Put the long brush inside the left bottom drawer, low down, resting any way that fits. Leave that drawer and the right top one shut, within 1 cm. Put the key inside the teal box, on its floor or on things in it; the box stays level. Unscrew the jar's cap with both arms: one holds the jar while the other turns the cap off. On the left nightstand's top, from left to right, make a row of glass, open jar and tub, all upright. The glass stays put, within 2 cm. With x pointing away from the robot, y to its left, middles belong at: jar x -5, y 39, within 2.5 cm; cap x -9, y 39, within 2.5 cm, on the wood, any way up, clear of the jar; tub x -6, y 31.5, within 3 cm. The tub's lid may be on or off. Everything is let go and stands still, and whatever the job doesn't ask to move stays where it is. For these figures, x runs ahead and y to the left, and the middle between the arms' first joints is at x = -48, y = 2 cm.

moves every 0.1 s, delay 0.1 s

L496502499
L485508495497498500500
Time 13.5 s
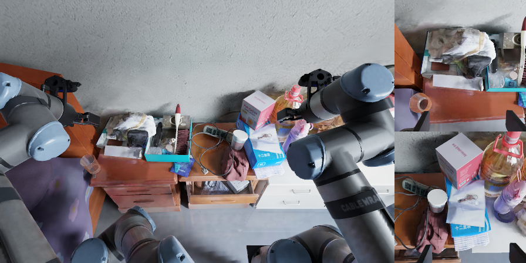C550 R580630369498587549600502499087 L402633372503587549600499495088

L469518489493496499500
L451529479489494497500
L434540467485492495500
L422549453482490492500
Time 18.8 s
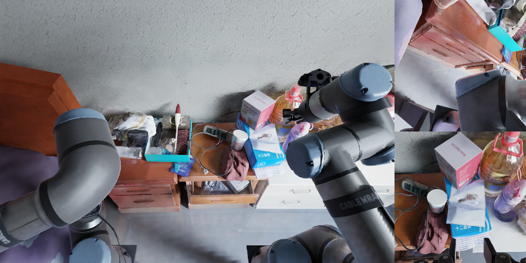C550 R580631370499588548600503497035 L364667299550576542575438524088

R497521530492524512500
R497527537491529514500
R498534542490533515500
R500540546488537517500
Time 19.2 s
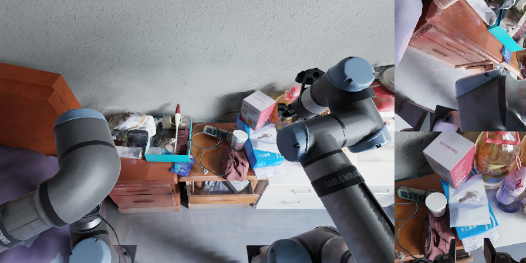C550 R579636377499590543597511479035 L364667299550576542575438524088

R501546549487541517500
R503552551486544518500
R505558552486547517500
R507563552486549517500
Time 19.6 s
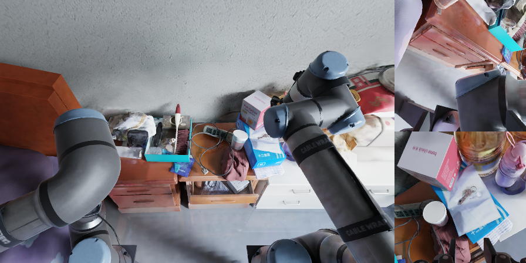C550 R579647388499594533583520447035 L364667299550576542575438524088

R509568551485550516500
R511571548485550515500
R513573545485550514500
R514574541485548512500
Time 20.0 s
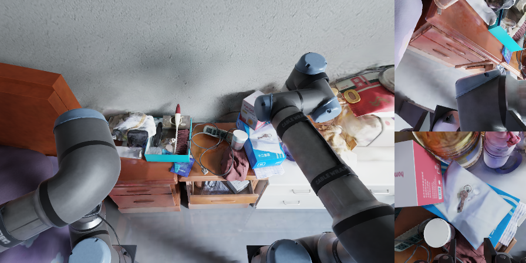C550 R580663400497598521551520416035 L364667299550576542575438524088

R515573537486546511500
R515571533486544509500
R515566528487540508500
R514560523489536507500
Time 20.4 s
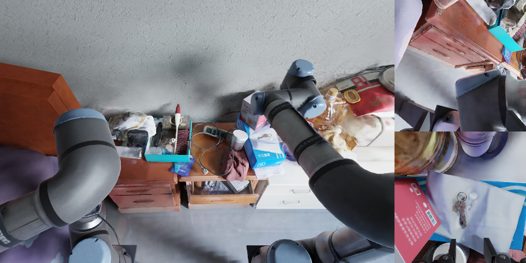C550 R583680409495599510514511402035 L364667299550576542575438524088

R512552519490531505500
R510543514492525504500
R507531510494518503500
R505520507496511502500
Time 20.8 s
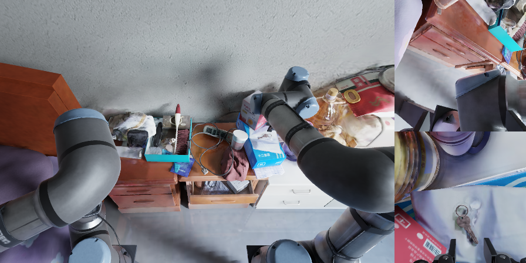C550 R586693414492600503487502401035 L364667299550576542575438524088

R503511504498506501500
R502506503499503501500
R501503502
hold
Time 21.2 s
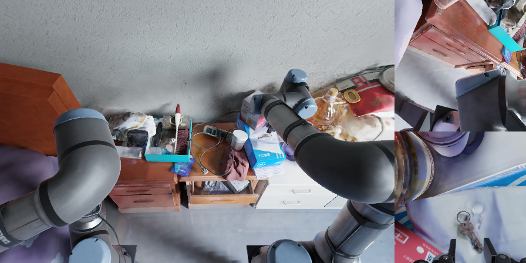C550 R587697415491600501480499402035 L364667299550576542575438524088

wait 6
R500505500
R499511500
R499517500
R499522499
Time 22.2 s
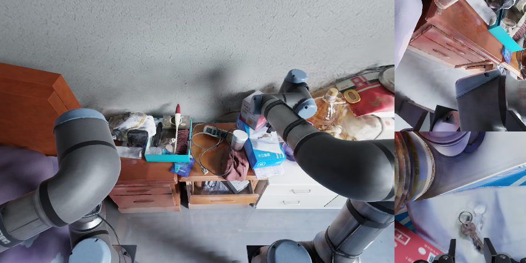C550 R587698416491600501479499402035 L364667299550576542575438524088

R499520499
R499521499501500500500
R498522499
R498518499
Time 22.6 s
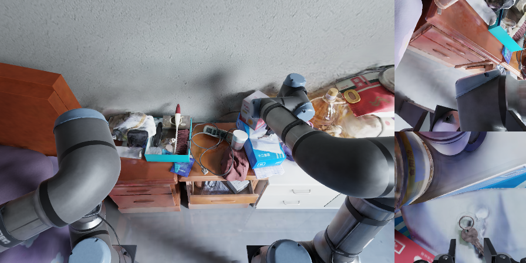C550 R587703416490600502479500402035 L364667299550576542575438524088

R498516499
R498514499
R498514499
R498514499
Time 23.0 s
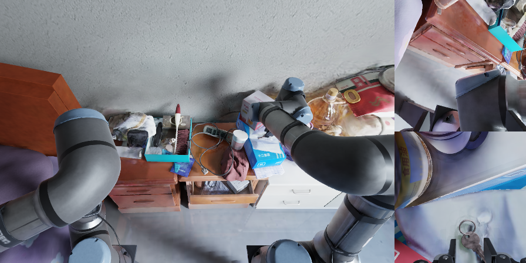C550 R587707416490600503479501402035 L364667299550576542575438524088

R498511499
R499508499
R499505499
R499503499
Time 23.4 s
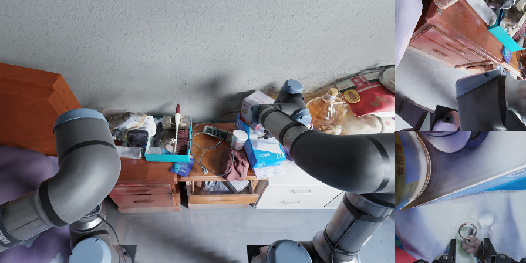C550 R586709416490600503479501402035 L364667299550576542575438524088

R499502499500499500464
R499501499500499500464
R499501499500499500464
hold
